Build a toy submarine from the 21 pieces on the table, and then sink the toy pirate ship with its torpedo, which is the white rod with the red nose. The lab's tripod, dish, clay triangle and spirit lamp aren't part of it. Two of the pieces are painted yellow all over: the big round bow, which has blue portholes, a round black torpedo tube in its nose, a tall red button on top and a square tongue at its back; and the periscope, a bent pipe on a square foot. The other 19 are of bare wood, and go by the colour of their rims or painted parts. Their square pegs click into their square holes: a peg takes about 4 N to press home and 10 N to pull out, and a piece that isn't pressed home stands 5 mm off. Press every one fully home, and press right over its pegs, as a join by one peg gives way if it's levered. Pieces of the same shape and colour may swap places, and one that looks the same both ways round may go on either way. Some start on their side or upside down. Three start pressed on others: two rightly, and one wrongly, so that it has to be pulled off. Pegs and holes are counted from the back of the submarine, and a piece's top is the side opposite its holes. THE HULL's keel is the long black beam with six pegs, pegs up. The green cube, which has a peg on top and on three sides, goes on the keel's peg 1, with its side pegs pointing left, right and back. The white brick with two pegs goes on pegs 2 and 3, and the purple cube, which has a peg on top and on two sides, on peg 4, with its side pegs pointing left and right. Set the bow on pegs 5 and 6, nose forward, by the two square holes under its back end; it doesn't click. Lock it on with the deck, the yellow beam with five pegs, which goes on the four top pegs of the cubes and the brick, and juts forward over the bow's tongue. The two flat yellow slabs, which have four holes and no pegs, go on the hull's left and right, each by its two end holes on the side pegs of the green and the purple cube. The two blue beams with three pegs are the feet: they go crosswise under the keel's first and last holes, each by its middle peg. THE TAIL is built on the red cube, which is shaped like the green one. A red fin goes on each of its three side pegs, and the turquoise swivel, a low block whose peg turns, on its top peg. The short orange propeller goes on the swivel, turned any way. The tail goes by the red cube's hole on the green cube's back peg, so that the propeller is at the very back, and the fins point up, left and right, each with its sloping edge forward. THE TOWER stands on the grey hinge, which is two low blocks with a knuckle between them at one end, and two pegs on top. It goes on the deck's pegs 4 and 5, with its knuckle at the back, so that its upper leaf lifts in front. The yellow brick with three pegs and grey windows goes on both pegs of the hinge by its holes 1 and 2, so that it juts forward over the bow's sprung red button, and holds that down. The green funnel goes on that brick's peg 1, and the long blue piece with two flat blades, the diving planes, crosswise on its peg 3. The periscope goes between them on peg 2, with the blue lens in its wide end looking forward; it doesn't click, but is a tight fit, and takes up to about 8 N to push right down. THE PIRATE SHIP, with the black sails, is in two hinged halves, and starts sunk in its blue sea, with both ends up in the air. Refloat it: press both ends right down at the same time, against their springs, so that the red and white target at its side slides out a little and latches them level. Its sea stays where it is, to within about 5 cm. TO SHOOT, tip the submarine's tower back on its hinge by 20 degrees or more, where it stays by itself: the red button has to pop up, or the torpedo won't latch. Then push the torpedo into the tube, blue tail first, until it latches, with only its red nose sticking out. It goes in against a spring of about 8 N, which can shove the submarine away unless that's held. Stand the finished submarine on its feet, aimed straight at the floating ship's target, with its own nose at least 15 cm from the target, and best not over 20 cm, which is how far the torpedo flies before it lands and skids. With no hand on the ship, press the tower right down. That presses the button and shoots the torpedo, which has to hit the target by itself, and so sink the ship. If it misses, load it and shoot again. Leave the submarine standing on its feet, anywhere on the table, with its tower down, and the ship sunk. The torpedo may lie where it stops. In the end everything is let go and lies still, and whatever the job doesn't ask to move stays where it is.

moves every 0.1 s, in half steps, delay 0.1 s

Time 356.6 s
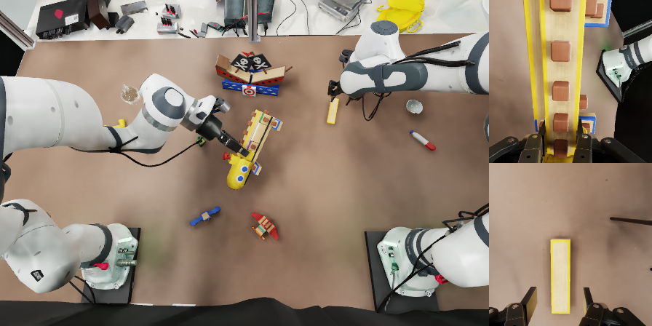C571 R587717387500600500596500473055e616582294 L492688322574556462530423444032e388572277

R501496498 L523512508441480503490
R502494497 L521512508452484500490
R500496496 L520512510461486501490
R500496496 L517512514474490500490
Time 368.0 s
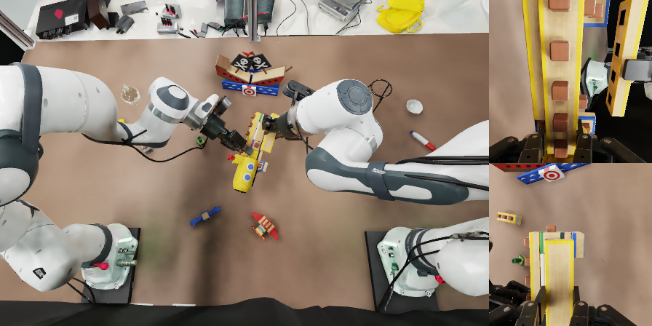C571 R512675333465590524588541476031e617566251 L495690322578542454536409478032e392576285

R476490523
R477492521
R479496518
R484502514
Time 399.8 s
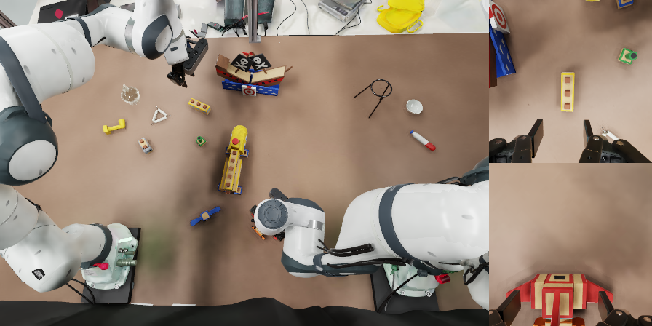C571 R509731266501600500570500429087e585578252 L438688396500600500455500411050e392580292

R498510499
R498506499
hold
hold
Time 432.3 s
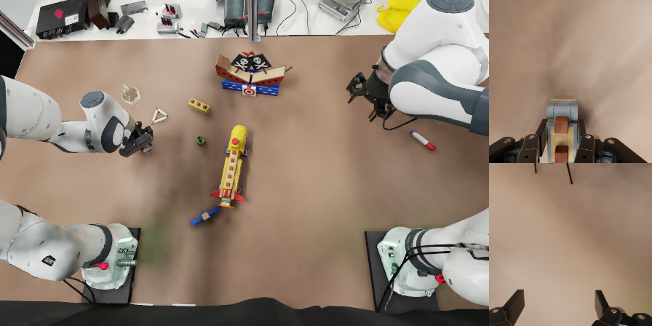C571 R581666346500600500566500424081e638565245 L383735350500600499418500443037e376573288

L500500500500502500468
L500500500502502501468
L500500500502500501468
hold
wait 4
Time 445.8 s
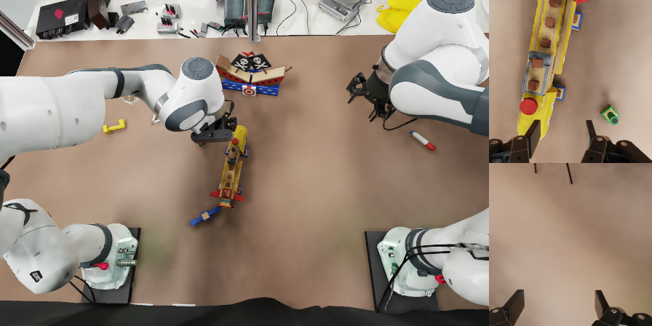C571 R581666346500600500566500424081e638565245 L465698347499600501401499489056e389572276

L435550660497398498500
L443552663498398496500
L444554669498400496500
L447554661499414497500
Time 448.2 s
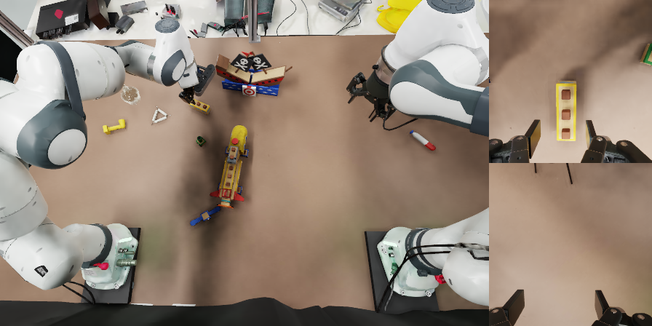C571 R581666346500600500566500424081e638565245 L440716396500600500454500411056e397590302

L496496495
L496496495
L497496493
L497496493
L497496493
L497496493
L497498493
L497500493
L497500493
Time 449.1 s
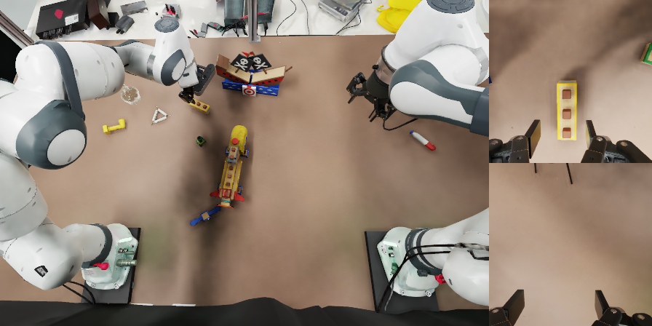C571 R581666346500600500566500424081e638565245 L440716396500600500453500412056e397589302

L497500493
L498500496
hold
hold
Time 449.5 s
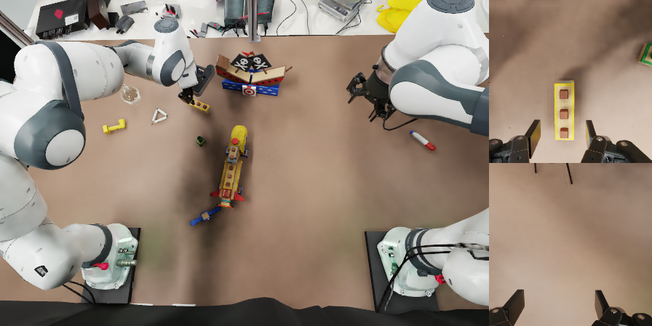C571 R581666346500600500566500424081e638565245 L439716395500600500453500412056e396589301

L502500501e502502501
L502500504e501502503
L502500504e501502503
L502500504e501502503
L502500504
L501500506
L502500504
L502500504
L501500506
L501500506
L502500504
L502500504
L502502504
L502502504
L501504503
L501504503
L501504503
L501504503
L501504503
L501504503
L501504503
hold
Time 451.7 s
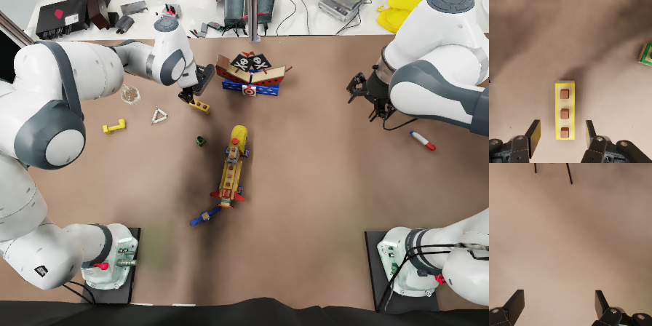C571 R581666346500600500566500424081e638565245 L439716396500600500453500412056e396589301

hold
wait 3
L500512500
L500524500
L500536500
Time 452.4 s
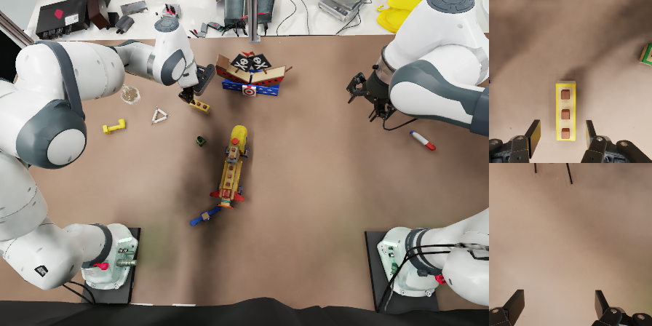C571 R581666346500600500566500424081e638565245 L440716396500600499453500412056e397590302

L502542501
L504544505
L505542508
L505538508
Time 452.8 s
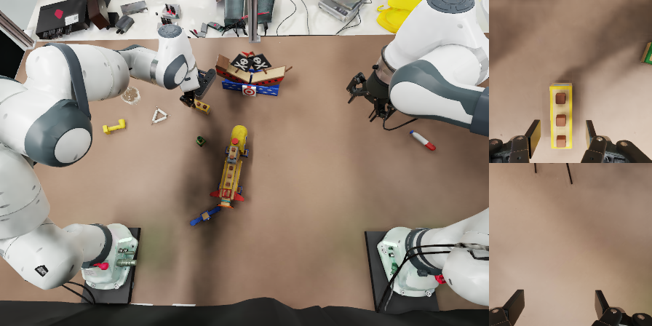C571 R581666346500600500566500424081e638565245 L439722395499600498453498412056e398592304

L505536508
L505532508
L505530508
L506528509
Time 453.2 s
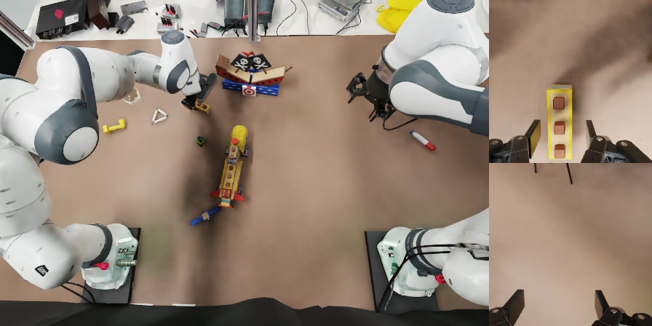C571 R581666346500600500566500424081e638565245 L439727395499600498453498412056e399595305

L506528509
L506526509
L507524507
L506518506
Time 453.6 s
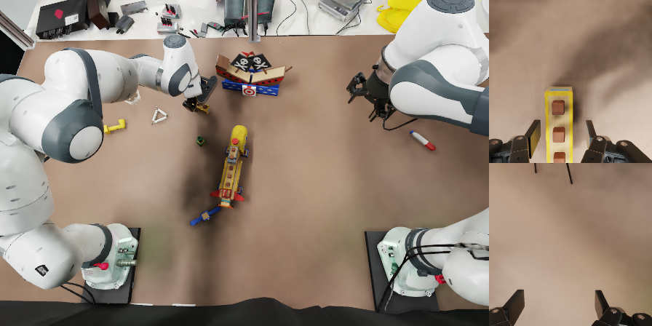C571 R581666346500600500566500424081e638565245 L439731395499600498453498412056e399596307

L506516506
L506514506
L507514507
L507514507
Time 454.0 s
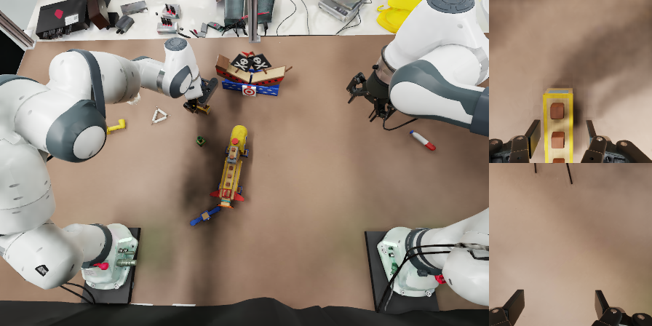C571 R581666346500600500566500424081e638565245 L439733395499600498453498412056e400598308

L507512507
L506512506
L506508506
L506504506
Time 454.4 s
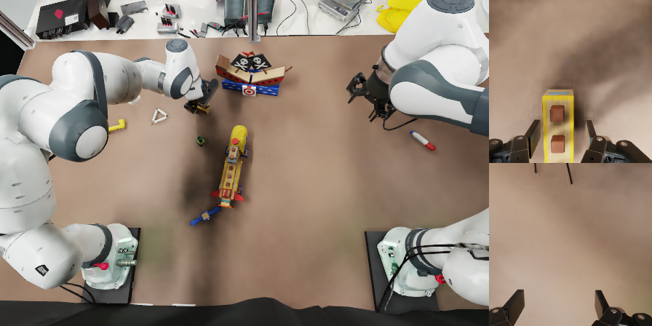C571 R581666346500600500566500424081e638565245 L439735395498600498453498412056e400599308

L506502506
L506502506
L505502503502500497460
L502502501501500498460
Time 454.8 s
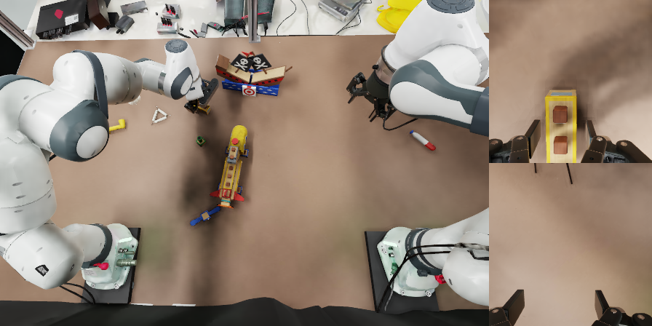C571 R581666346500600500566500424081e638565245 L440735396500600499453499412055e400599308

L501502498500500500460
L499500497500500500463
L499500497500500500468
L499500497500500500468
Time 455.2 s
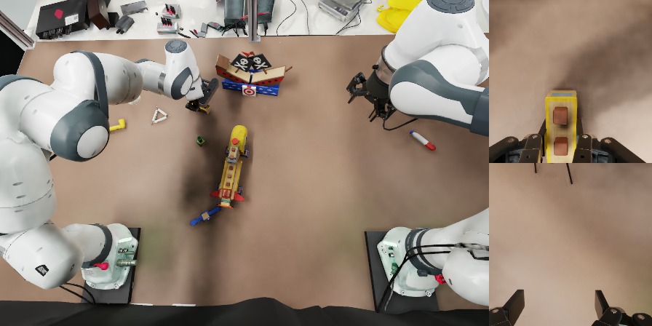C571 R581666346500600500566500424081e638565245 L440735396500600500453500412032e400599308

L499500497500500500468
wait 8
L499478497
L499454497
L513416475500510500490
L528380449499520502490
L549366401498544503490
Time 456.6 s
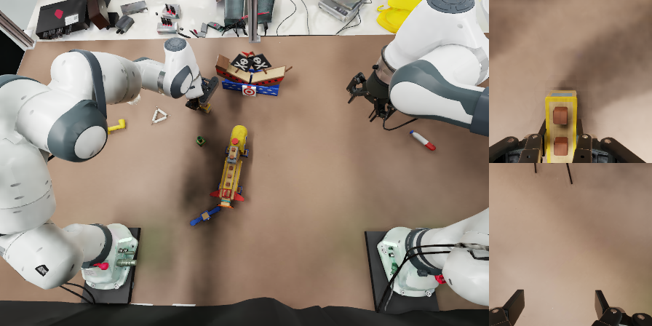C571 R581666346500600500566500424081e638565245 L441733397501600500453501412032e400598308

L563366365498562506490
L567378339498582506490
L565392331500592507490
L560402332500598507490
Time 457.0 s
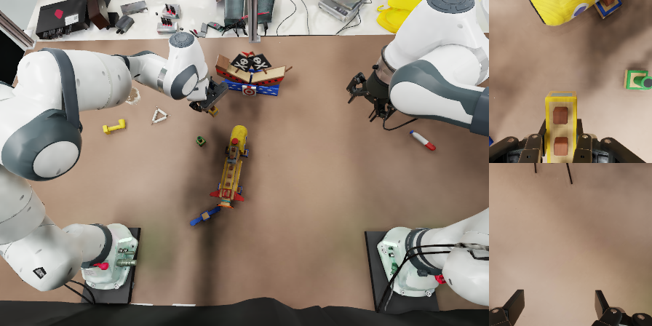C571 R581666346500600500566500424081e638565245 L455715380503600500427502432032e398585296

L556406339502602508490
L554408345502598508490
L554408352502596508490
L550418366505582508490
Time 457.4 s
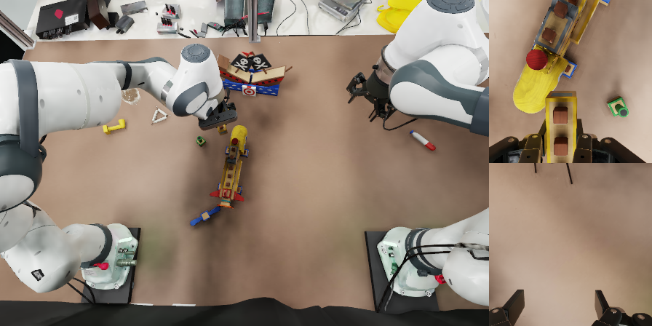C571 R581666346500600500566500424081e638565245 L469703355503600498403502478032e394576283

L545426377505568508490
L532456402505548508490
L521482423505532508490
L500508460505518508490
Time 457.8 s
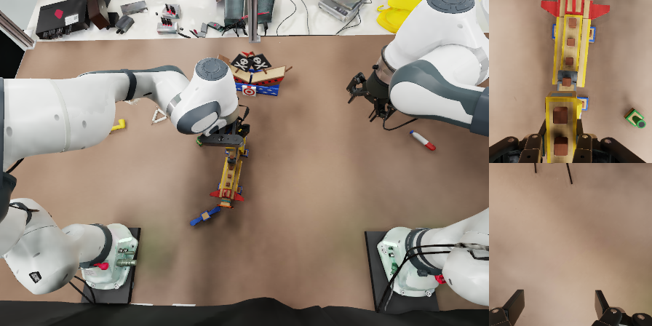C571 R581666346500600500566500424081e638565245 L480694337503600498400503509032e392572275

L487526487505510508490
L482520505506506506490
L487510513506502506490
L492502516507502504490
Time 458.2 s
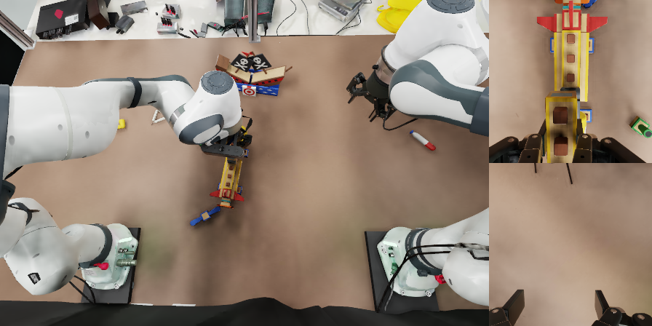C571 R581666346500600500566500424081e638565245 L481697330501600497401501517032e393572274

L494496517505502503490
L494496517505500503490
L494496517505500503490
L494496517
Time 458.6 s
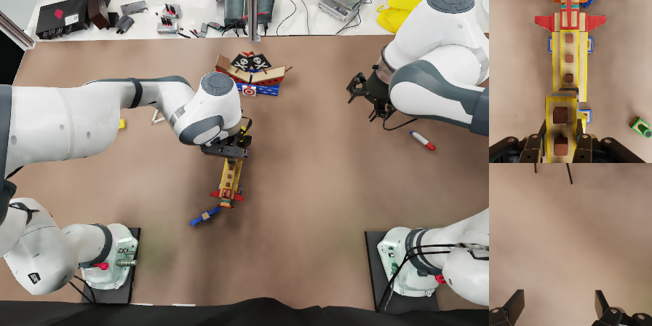C571 R581666346500600500566500424081e638565245 L480698330500600498402501518032e393572274

L496496514
L498496511
L501494506
L503494502
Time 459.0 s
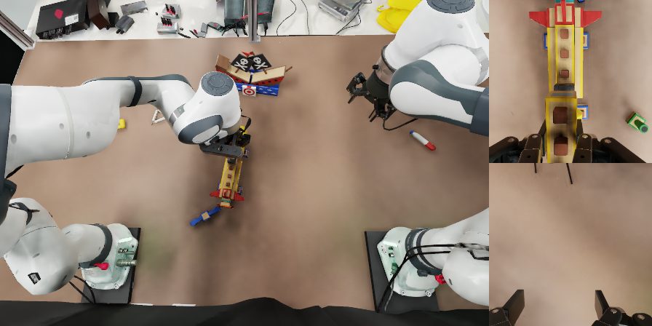C571 R581666346500600500566500424081e638565245 L479698332499600499402500518032e393572274

L504496500
hold
hold
hold
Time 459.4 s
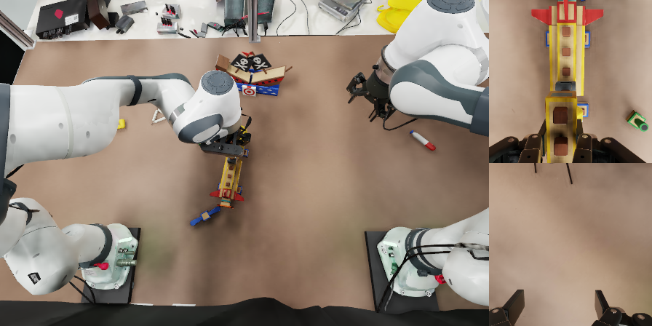C571 R581666346500600500565500424081e638565245 L480697332500600500401500517032e393572274

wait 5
Le500500500
L500500500e500500500
Le500500500
Le500500500
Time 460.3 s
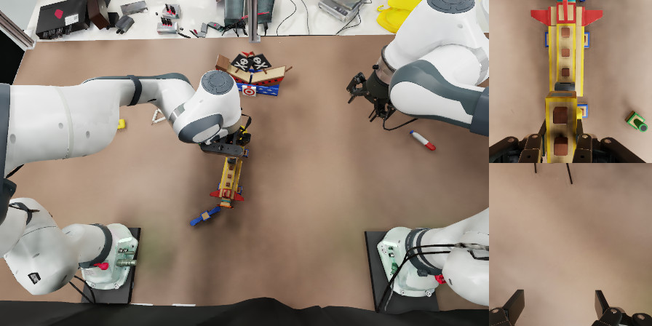C571 R581666346500600500565500424081e638565245 L480697332499600500401499517032e393572274

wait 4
L500510500
L500518500
L500522500
L502524501499502497490
L503522502
L505520503
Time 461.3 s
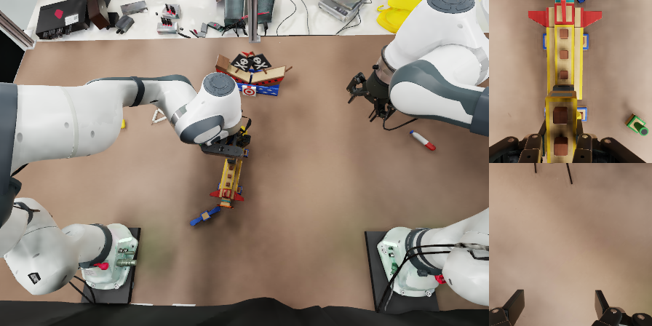C571 R581666346500600500565500424081e638565245 L479700332498600498402498517032e394573275

L503516502
L502514504
L502512504
L502512504
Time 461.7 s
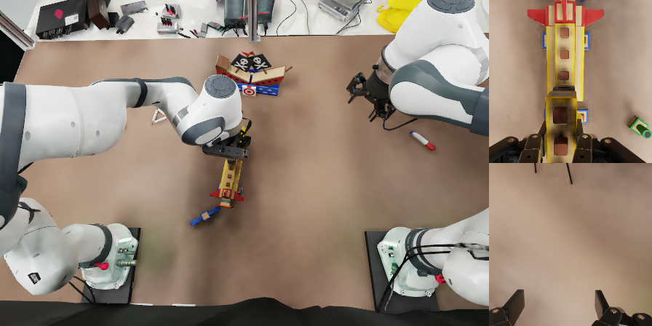C571 R581666346500600500565500424081e638565245 L479702332498600498402499517032e395574276

L502510504
L501510503
L501508503
L501508503
